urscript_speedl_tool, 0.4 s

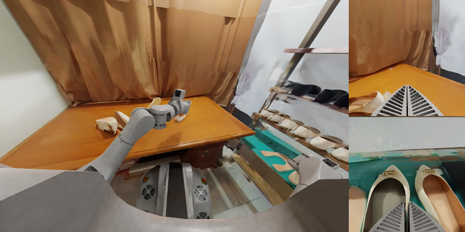R 808 579 262, 76 64 10, 14 -2 -99, 4. L 108 279 607, 49 20 85, 87 1 -50, 0. Base. Camera 635, 2 55 84, 100 -3 0

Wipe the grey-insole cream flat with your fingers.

speedl(in_tool([-0.013, -0.020, 0.088, 0.02, -0.02, 0.03]), a=5) # right
rq_move(255) # right
speedl(in_tool([0.000, 0.000, 0.000, 0.00, 0.00, 0.00]), a=5) # left
rq_move(255) # left
set_base([0.000, 0.000, 0.000])
